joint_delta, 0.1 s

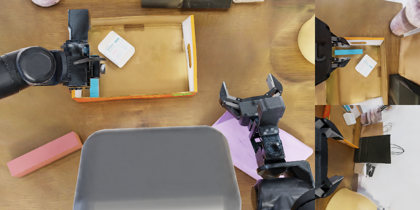R joints 40 -8 0 -118 -5 2 4, 357 -225 149, 95 14 -27, 15 -99 0, 107. L joints -54 47 -88 -99 123 25 60, 403 162 82, 25 0 -97, -1 -100 0, 36. Camera 85 -6 1082, 21 -1 -98, -2 -100 0

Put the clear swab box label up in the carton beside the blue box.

L457477497533504580476517
